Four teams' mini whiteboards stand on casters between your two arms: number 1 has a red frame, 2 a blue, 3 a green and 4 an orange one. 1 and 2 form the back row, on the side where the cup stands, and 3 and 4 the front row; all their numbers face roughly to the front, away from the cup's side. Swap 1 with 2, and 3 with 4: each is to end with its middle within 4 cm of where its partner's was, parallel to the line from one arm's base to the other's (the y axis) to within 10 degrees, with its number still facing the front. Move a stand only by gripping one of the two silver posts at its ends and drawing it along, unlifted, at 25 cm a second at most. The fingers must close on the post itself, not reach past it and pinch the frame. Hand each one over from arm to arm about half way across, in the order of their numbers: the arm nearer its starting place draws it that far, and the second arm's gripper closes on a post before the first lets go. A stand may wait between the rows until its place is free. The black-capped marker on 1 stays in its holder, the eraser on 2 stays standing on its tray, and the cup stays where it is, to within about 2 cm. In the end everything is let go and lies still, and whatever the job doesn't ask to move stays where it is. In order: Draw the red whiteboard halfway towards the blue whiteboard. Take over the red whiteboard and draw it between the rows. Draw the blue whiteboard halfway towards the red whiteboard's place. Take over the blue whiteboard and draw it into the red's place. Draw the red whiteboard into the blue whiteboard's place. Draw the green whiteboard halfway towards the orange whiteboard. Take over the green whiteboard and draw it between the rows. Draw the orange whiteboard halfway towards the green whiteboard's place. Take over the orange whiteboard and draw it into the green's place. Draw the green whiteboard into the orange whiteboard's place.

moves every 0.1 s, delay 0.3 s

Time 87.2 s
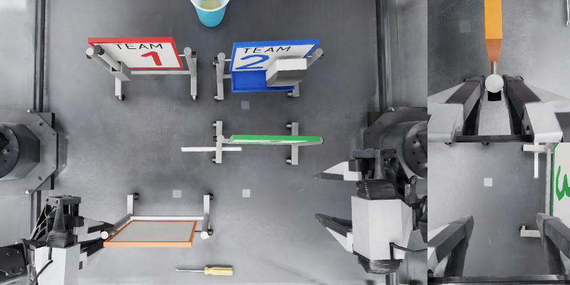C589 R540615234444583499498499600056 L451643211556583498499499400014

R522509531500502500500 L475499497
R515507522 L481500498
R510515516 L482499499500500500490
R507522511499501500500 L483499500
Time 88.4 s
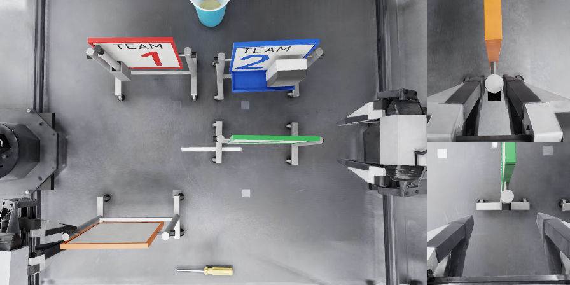C589 R552627252444583502502499600056 L435643210555583499500499400014

R498509501498501500500 L495500500
R497509501 L495499500
R498507501 L496499500501500499535
R498504500 L498500499501500499535
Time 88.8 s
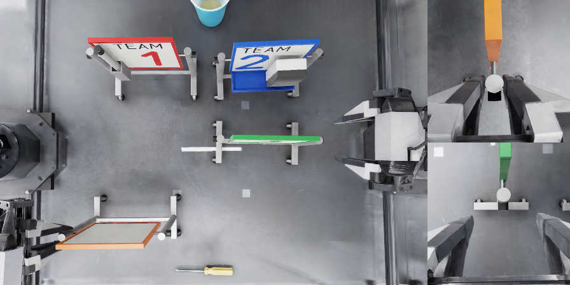C589 R552630253444583501502499600056 L433643210555584499500499400014

R498503499 L499500500501500499528
R497502498 L499500500501500500509
R497502498
R497502498
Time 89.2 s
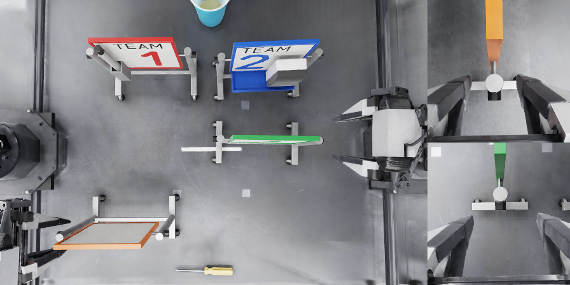C589 R552631254444583501502500600056 L432643210555583499501498400043

R498502498
hold
hold
hold
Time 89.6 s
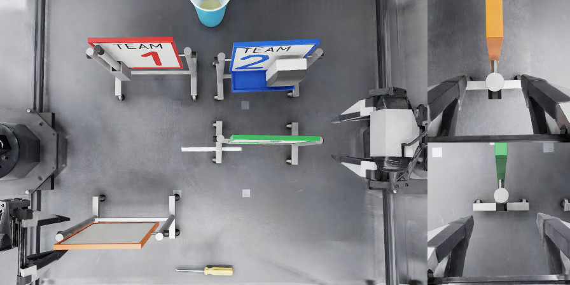C589 R552631254444583501502501600056 L432643210555583499500499400047

hold
R496508499 L496494499500500500509
R491516500 L492488499500500500509
R487521499500500500490 L485477499500500500506
R486521499500500500490 L480468499
R489515499500500500480 L479469499
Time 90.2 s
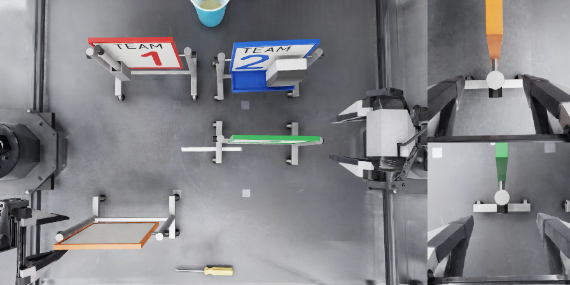C589 R551633254444583501502501600056 L431642210555583500500500400053

R492509498500499500486 L482472499
R495504498500499501478 L490483499
R497502498500499501484 L496491499
R498500498500499500472 L499496499
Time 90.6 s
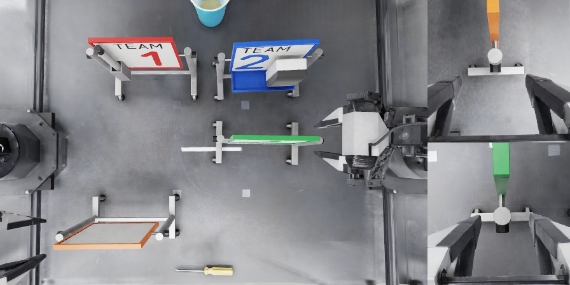C589 R546640254445583501503501600039 L425633210556583501500501400056

R499500498501499500479 L499498499
R500499498501499500488 L499498499
R500499498501499500488
R500499496501499500488
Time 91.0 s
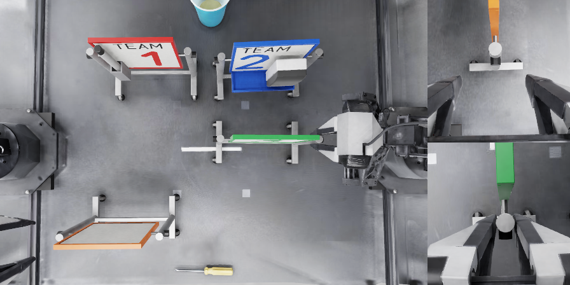C589 R545641254444583500503501600014 L423631210556583501500501400056

R501499493
R503499485
R504499479
R505499472
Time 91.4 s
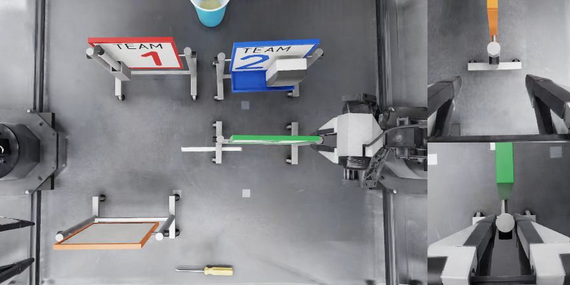C589 R545641253444583501504501600014 L423630210555583500500500400056

R506499469501497501490
R507499467501497501490
R507499466
R507499464
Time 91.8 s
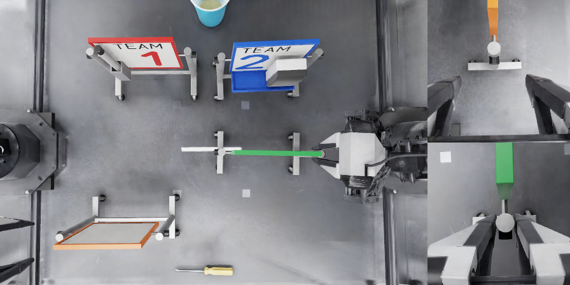C589 R546641246445583501504502600014 L423630210555583500501500400056

R506498461
R506498459502498500490
R505498462502498500490
R503498474
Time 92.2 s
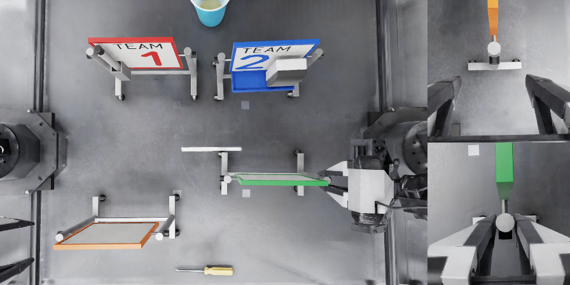C589 R549641233444583500503502600014 L423630210555583500501500400056

R502497479
R502498483
R502498483
R502498484
